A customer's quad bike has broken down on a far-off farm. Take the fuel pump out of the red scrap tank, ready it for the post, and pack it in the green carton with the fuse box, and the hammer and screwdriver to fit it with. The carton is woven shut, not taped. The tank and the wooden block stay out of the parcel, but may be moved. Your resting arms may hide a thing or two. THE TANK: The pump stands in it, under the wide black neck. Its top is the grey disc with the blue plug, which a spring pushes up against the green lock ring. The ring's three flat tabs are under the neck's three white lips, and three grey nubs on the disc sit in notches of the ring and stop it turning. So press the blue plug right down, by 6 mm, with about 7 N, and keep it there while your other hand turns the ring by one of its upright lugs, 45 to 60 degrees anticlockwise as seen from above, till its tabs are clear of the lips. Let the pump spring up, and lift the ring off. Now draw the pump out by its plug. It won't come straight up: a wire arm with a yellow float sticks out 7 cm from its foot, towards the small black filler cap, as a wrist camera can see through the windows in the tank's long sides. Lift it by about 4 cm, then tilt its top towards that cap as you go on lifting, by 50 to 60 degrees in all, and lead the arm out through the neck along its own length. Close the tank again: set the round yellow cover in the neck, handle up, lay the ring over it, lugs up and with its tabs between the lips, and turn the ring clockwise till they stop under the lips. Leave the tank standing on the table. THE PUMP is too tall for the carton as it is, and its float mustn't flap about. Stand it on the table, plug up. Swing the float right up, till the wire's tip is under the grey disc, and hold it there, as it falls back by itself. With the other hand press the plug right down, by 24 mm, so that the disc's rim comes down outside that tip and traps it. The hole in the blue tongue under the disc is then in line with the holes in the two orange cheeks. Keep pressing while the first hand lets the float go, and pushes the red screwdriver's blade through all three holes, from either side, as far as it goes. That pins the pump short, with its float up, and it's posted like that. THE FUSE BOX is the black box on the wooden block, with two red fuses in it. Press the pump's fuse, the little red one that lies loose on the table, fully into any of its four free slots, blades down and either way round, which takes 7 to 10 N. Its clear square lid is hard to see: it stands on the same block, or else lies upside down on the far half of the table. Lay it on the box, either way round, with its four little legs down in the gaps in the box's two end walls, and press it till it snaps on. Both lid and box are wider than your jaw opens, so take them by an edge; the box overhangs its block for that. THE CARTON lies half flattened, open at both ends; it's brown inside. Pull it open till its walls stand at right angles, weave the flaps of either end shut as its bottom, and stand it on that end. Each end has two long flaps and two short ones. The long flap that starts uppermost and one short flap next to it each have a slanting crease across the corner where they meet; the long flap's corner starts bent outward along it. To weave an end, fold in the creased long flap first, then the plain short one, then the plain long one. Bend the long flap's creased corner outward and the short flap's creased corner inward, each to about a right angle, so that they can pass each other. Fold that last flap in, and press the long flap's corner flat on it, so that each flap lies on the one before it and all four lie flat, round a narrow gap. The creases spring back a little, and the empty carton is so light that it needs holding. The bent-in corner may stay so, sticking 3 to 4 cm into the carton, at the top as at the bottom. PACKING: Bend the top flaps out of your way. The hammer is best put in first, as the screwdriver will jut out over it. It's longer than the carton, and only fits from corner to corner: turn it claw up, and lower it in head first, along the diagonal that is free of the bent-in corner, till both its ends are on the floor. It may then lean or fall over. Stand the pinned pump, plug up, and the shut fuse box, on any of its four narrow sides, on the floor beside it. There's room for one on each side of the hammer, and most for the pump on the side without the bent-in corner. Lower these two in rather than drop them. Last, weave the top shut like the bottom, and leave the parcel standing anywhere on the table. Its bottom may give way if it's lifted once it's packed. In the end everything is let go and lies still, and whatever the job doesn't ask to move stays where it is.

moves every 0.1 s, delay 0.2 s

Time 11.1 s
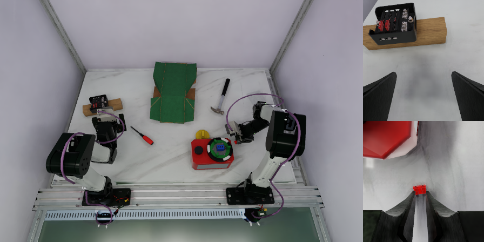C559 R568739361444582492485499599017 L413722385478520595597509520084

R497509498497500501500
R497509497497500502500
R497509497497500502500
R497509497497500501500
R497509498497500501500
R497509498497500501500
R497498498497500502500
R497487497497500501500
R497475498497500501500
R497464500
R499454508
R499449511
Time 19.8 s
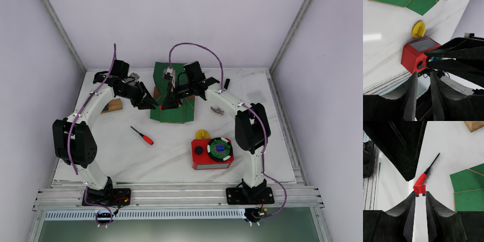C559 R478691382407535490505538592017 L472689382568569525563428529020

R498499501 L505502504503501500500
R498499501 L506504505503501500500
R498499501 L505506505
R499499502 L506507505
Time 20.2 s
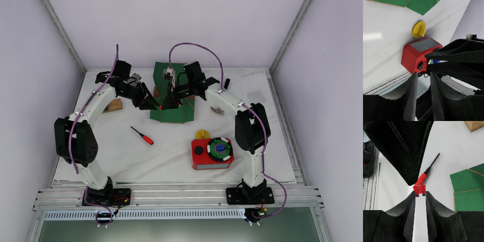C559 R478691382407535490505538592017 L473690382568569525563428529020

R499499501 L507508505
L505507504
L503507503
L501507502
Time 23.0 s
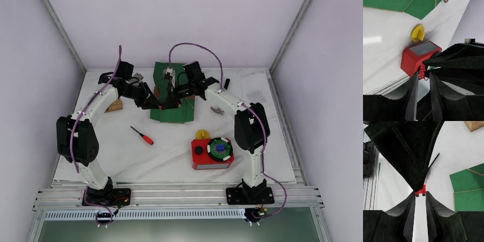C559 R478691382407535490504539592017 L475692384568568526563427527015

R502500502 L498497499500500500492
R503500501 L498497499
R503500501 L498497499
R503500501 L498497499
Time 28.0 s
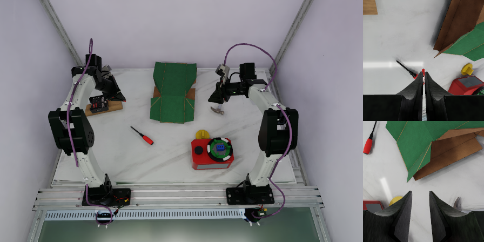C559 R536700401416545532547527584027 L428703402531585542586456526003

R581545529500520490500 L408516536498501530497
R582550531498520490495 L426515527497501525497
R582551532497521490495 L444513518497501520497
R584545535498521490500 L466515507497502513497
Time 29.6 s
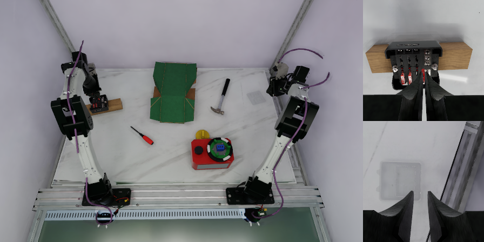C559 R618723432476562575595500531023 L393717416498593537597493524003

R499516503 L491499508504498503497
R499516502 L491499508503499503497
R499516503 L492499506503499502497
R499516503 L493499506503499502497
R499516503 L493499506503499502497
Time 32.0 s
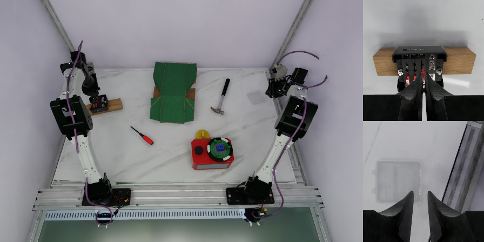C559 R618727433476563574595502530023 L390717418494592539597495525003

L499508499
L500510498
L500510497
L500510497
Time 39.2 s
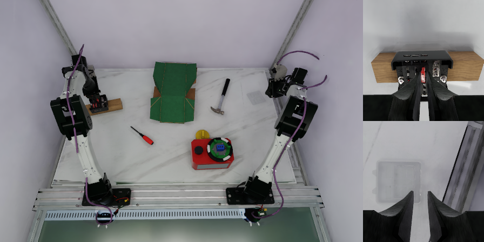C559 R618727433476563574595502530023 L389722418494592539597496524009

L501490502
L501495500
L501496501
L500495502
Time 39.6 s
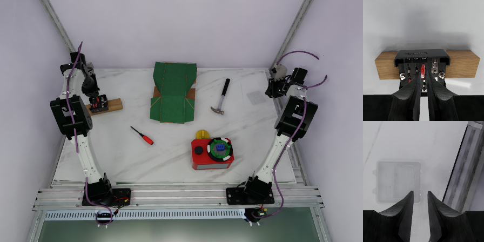C559 R618727433476563574595502530023 L389719418494592540597496524009

L500495502
L500495502
L500495503
L500495503
L500494503
L500494503501500500495
L500494503501500500495
L500494503502500500493
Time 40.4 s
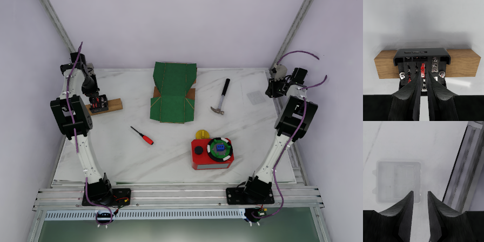C559 R618727433476563574595502530023 L389719418494592539597496525008

L500494503
L500494504
L500494503
L500494503
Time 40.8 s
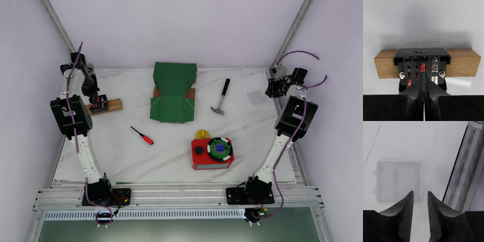C559 R618727433476563574595502530023 L389719418494592539597496525000

L500497503
L500500504
L500503504
L500506503
L501509500500500499500
L501512498498500499500
L502516494496500499500
L502520492494500498500
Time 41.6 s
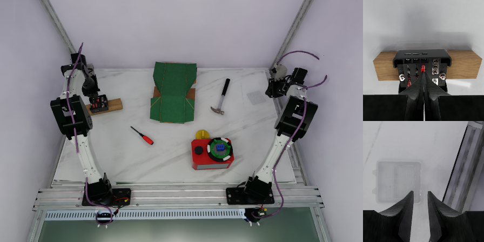C559 R618727433476563574595502530023 L389720418494592539597496524000

L502520492495500498500
L503523490493500498500
L503526489492500498500
L504528488491500498500
L504531486490500497500
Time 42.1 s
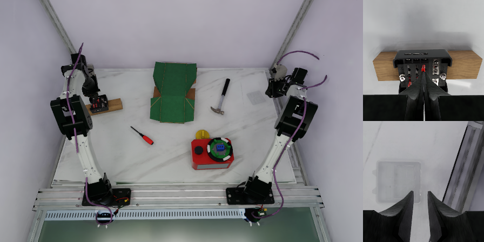C559 R618727433476563574595502530023 L389721418494592539597496524000

L504533485489500497500
L505535483489500497500
L505537483488500497500
L505536483488500497500
L505536483488500497500
L505535483488500497500
L504535483488500497500
L504535482488500497500
L505535482488500497500
L505535482488500497500
L504535482488500497500
L504534483488500497500
L504535483488500497500
L505535483488500497500
L505535483488500497500
L505534483489500497500
L505535483488500497500
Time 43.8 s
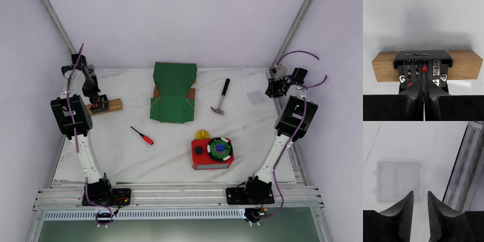C559 R618727433476563574595502530023 L389721418494592539597496524000

L505535483489500497500
L505534483489500497500
L505535483489500497500
R499510503 L504526487491500497500
R498520506 L503517492494500498500
R498527507 L501509496497500499500
R497534507 L500501500500500500500
R497539505 L500493500
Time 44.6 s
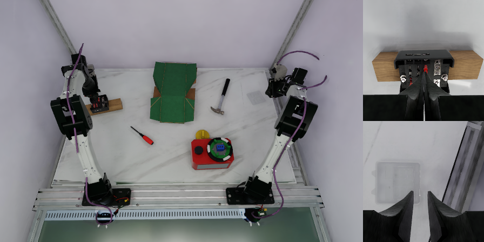C559 R618727433476562575595501530023 L389721418494592539597496524000

R497539502497500501500 L500487500
R498534501497500501500 L500483500
R499525501 L500483501
R500519501 L500483501
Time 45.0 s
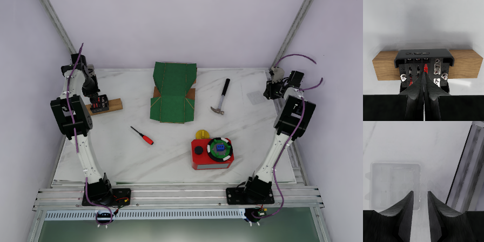C559 R618733434475562575595501530023 L389720417494592538597496524000

R499518501 L500486500
R499518500 L500485500
R499518499 L500485501
R499519499 L500485501
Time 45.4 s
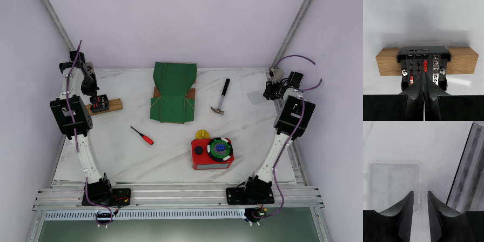C559 R618734435476561575595500530023 L389717417494592538597496524000

R498519499 L500486500
R498519499 L500488500
R498519499 L500491500
R498519499 L500493500
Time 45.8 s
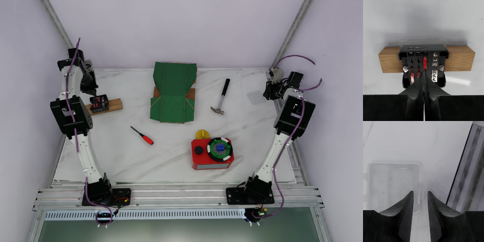C559 R618734435476561575595500530023 L389714418494592538597496524000

R498519499 L500495501
R498517499 L500495501
R499513499 L500495502
R500505499 L500494502
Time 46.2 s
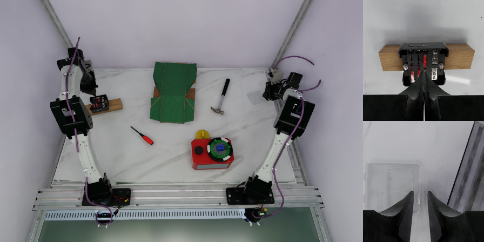C559 R618736435475562575595501531023 L389713417495592538597496524000

L500495502
L500494502
L499494502
L500494502
L500494502
L499494502
L499494502
L499494502
L499494502
L499495503
L499495502
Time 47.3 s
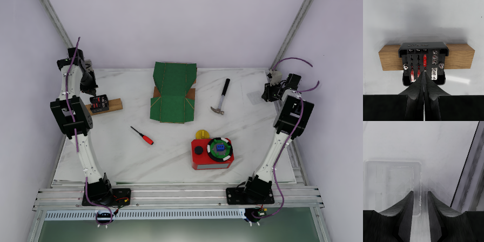C559 R617738435475562574595502531023 L389713417495593537597496524000

L500496502
L500498500
hold
L500498501
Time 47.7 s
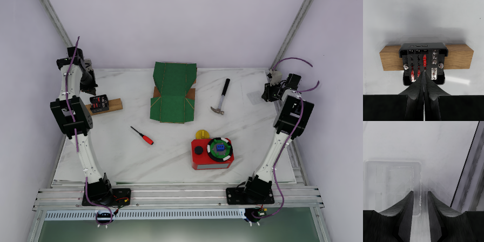C559 R617738435475562574595502531023 L389712418494592538597496524000

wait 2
L500498501
L500498501
R501501499500500500492
R500501499500500500492
R501501499500500500487
R501501499499500500489
R501501498499500500491
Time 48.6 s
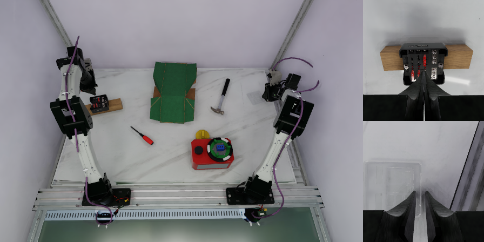C559 R617738435475562574595501531014 L389712418494592539597496524000

R501501498
R500501498
R501501498
R501501498
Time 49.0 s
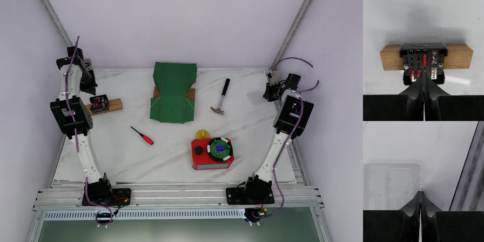C559 R617738435475562575595501530002 L389712418494592538597496524000

R501501498
R501501498
R501501498
R501501498
R500501498
R499501498
R499501498
R499501498
R500501498
R500501498
R499501498
R499501498
R499501498
R499501498
R499501498
R499501498
R499501498
R499501498
R499501498
R499501498
R499501499
R499491499
R499481499
R498469498
R498458499
R494443496
R493428497506500498500
R484415497510498497500
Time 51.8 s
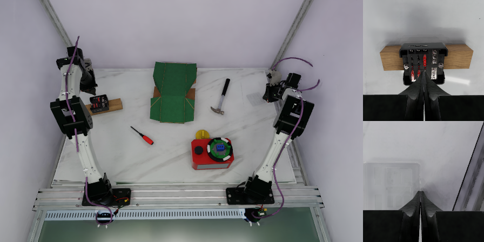C559 R616738432474567570595506530002 L389712418494592538597496524000

R475406499515495496500
R449418495518488498500
R428437490520482499500
R412452487521476501500 L527493491499509490509
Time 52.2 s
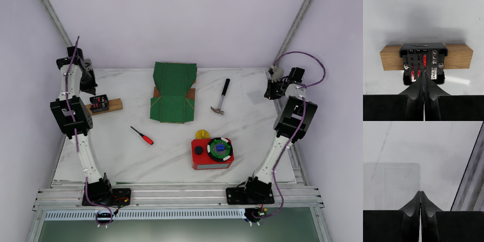C559 R611724426474568568595506531002 L389712418494592538597496524000

R406455491524473503500 L555485482497518480509
R408449496528471503500 L580478473496526471516
R409444498530471504500 L595469466496531466510
R409441497531471505500 L605461464498532463516
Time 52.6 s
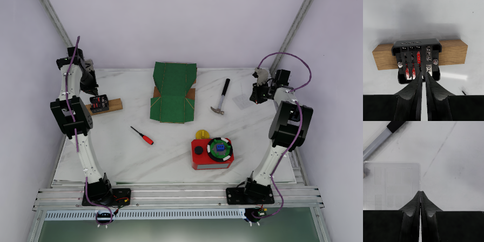C559 R586720415459566563588508548002 L394712416504593536598488519007

R407442496531471507500 L606454461498531461510
R405444493529470508500 L604452459498529459514
R405446491528470510500 L602453458497527458508
R405446489527470511500 L601452458496525457507
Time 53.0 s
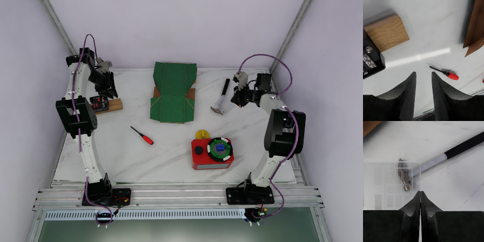C559 R559714409441556558572504569002 L421707409542587525591459493025

R404447486526471512500 L601451457495524457500
R404446484525471513500 L597453457494521457500
R404445482524471514500 L592455458492519458500
R409446482523473515500 L575467466493513466500
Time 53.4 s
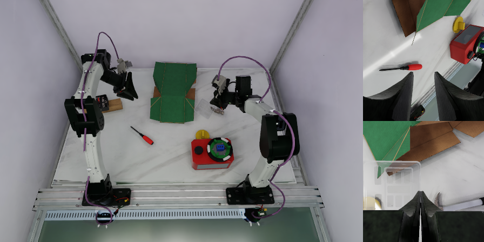C559 R531710402424546545550499586002 L449699400573568508567430476032

R413448483521474516500 L559474474495508474500
R440454493518481514500 L545485483496503483500
R464461502514488512500 L537486489499500488500
R483463510512494510500 L525482493502499490500
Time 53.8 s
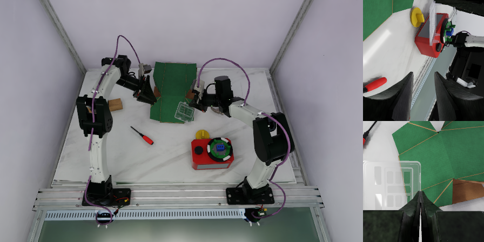C559 R506705393411537529528491596002 L472696392588547491543414474032

R490461513512496510500 L515479495502499492500
R490462512512496510500 L509478495502500492500
R490462512512496510500 L506480494501500493500
R490462512512496509500 L506480492500501493500
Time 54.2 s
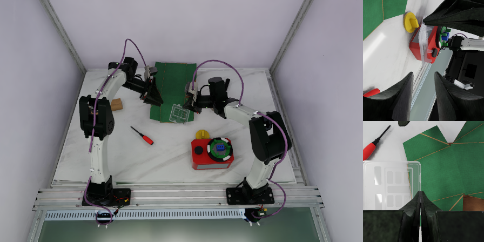C559 R501705391410535525523491597002 L478696392590544492540412474032

R491463512511496509500 L505481491500501494500
R491464511511496509500 L505481490499501494500
R491464511511496509500 L505481490499501494500
R491464511511496509500 L505481490499501494500
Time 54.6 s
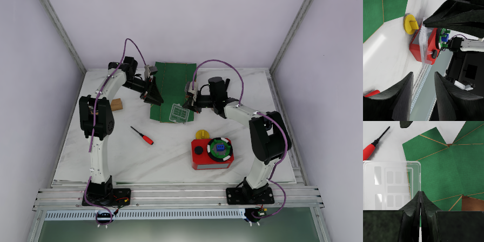C559 R501704392409534525523490597002 L478696392590543493540412474032

R491464511511496509500 L505481490500501494500
R491464511511496509500 L505481490500501494500
R491464511511496509500 L504483491500501495500
R491464511511496509500 L504486492499501495500
R492467510510496508500 L504488492499501496500
R493475508509497506500 L504489492499501496500
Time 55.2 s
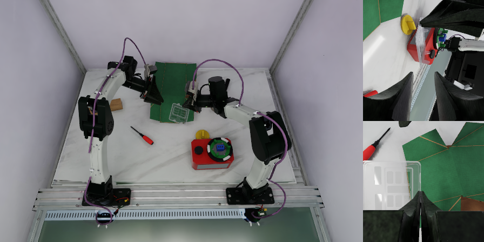C559 R500703392409533525522489597002 L478694392591542493539412474032

R496485505506498504500 L504489492499501496500
R497491503504499503500 L504489492499501496500
R498493503504500502500 L504489492499501496500
R498493503504500502500 L504489492499501496500
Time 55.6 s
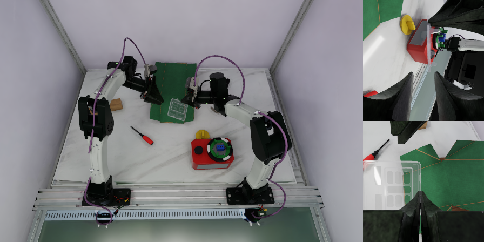C559 R499697394407527524520486597002 L478694392591541493538411474032

R498494504504500502500 L503489492499501496500
R499494503503500502500 L503490493499501497500
R499494503503500502500 L502492495
R499495503503500501500 L501495497
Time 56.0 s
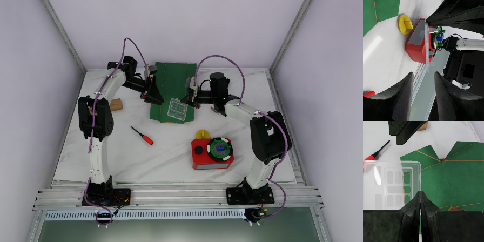C559 R499697394406526523520485597002 L479693391591540493537411474032

R499495503503501501500 L501497497
R499495503504501501500 L501497497
R499495503504501501500 L501497497
R499495503504501501500 L501496497
R499495503504501501500 L501497497
R499495503503501501500 L501497497
R499496503503501501500 L500497497
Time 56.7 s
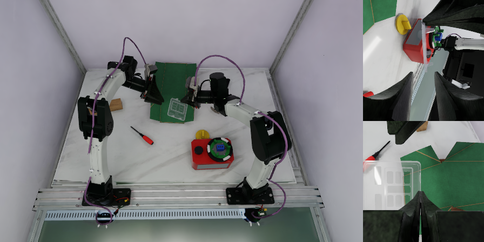C559 R499697394406526523520485597002 L479692391592539492536410474032

R499498502 L500497498
L500497498
L500497498
L500497498
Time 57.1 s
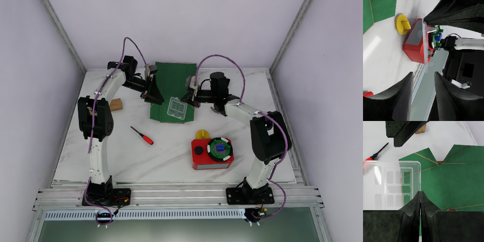C559 R498696394406524524520484597002 L479692391592539492536410474032

L500497497
L500497498
L500498498
R501502500 L500498498
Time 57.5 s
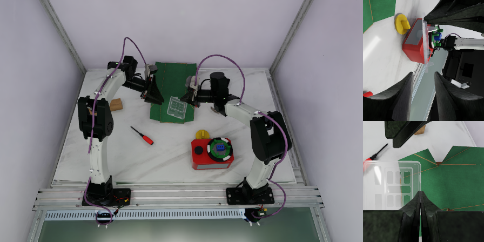C559 R498695395406524524520483596002 L479692390592539492536410474032

R502502500 L500498499
R502502500 L500498499
R502502500 L500498499
R501503499 L505500498
R501502499 L509503498500499501500
R501502499 L513505498
R501502499 L514507499501499503500
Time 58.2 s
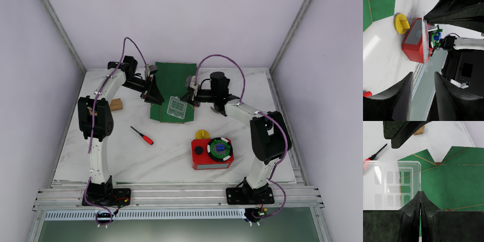C559 R498695395406524525521483596002 L479692390592539492536410475032

R501502499 L509507503502499503500
R501502499 L507508505502498503500
R501502499 L505510505502498503500
R501502499 L503510505502498503500
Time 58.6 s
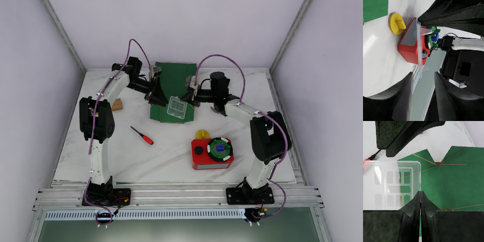C559 R498695395406524525521483596002 L484692388592538490535409476032

R501502498 L504509504503498503500
R501502498 L504509504503498503500
R500501498 L505510504503498504500
R500500499 L506510505503498504500
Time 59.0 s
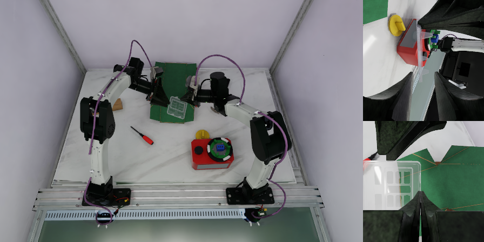C559 R498695395406524525521483596002 L486693388592538491535409477032

L504510506503498504500
L501509506503498504500
L499508506503498504500
L498508506503498504500
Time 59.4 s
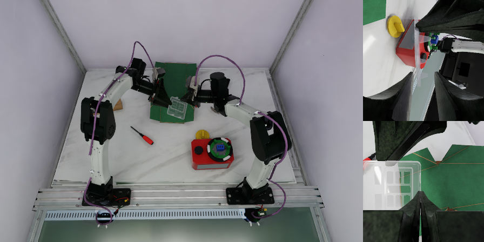C559 R499696395406524525521483596002 L488694388592538490535409477032

L498508506503498504500
L498508506503498504500
L498508506503498504500
L497508506503498504500
L498508505503498504500
L498507505503499503500
L498506504502499503500
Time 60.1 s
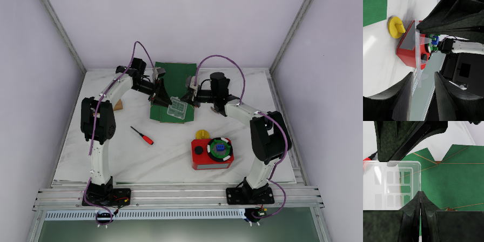C559 R499696395406524525521483596002 L488694388592538491535409476032

L498505503502499502500
L498505503502499502500
L498505504502499502500
L498505503502499502500
L498505503502499502500
L498505503502499502500
L498505503502499502500
L498505503502499502500
L498504503
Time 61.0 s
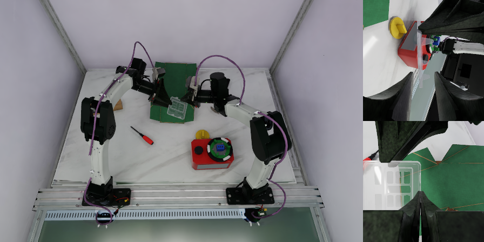C559 R499696395406524525521483596002 L488695388592539492536410476032

L498503503
L499501502
hold
hold
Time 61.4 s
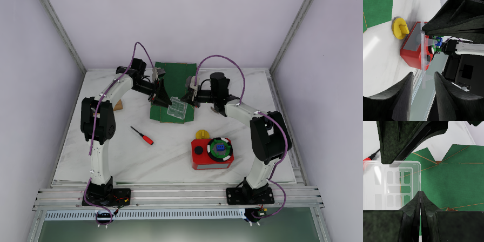C559 R499696395406524525521483596002 L488696389591540492537411476032

L499500501500500501467
L499500501500500501467
L499500501500500501478
L499499501500500500495
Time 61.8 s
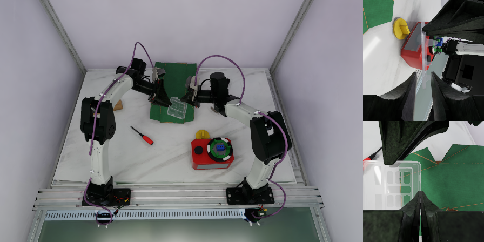C559 R499696395406524525521483596002 L487696389591540493538411475013

L499500501500500500495
L499500500500500500495
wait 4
R500499500500500500509
R500499500500500500509
R500500500500500500518
R500501500500500500511
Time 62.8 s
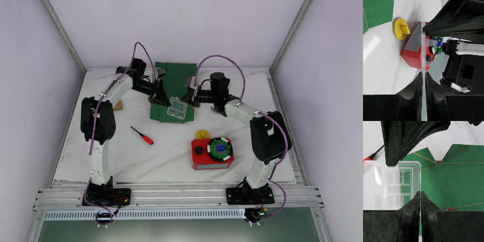C559 R499696395406524525521483596006 L487696389591541493538411475005

R507493499500500500507
R514485497
R530482491499501499500
R544483488498502499500
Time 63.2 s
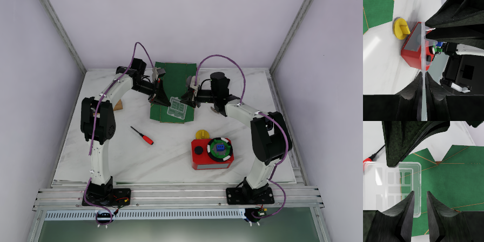C559 R499695394406524525522483596020 L487696389591541493538411475005

R556490479489514496506 L480494504517500505495
R561499470480526493506 L460489507534499511495
R563505464472537490511 L442487510549499516495
R568507466468547489507 L431486515557498520495
